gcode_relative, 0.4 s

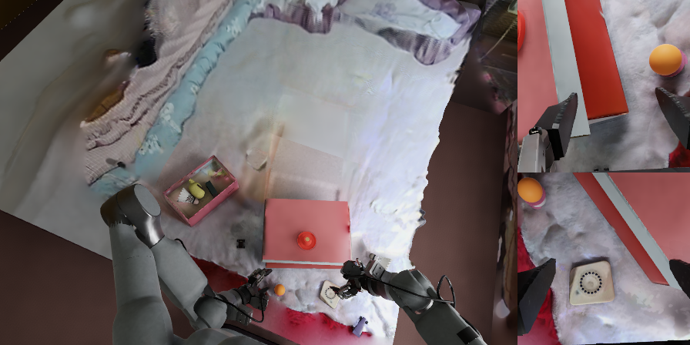R 372 -156 173, 9 44 -90, 97 -23 -1, 93. L 279 58 132, 60 -35 -72, -79 -13 -60, 65. Camera 120 29 1289, 41 17 -90, 38 -93 0

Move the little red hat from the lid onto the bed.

T1 G91 G1 X24.0 Y37.2 Z25.2 A-0.9 B-0.1 C-2.3 S92.5
T2 G91 G1 X11.9 Y16.1 Z8.6 A4.3 B-9.7 C-4.3 S64.0
